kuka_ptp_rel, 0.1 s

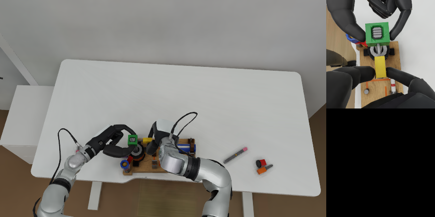R joints -72 -28 52 -6 51 86 -16, 375 18 189, 3 45 -89, 100 -8 -1, 16, tips -11 97 188, -10 127 191, -17 98 120, -37 101 116, -58 103 121. L joints -59 70 -98 24 -75 -28 -21, 375 82 191, 0 -96 -27, 100 1 -4, 37, tips -6 78 200, -5 130 204, 5 92 124, 26 97 121, 46 101 126. Camera -3 -30 1193, 45 0 -89, 0 -100 0

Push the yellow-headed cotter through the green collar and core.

R: PTP_REL {A1 -0.19, A2 0.71, A3 -0.10, A4 0.49, A5 0.06, A6 0.23, A7 -0.34}
R: GRIP(0.0)
L: GRIP(0.0)
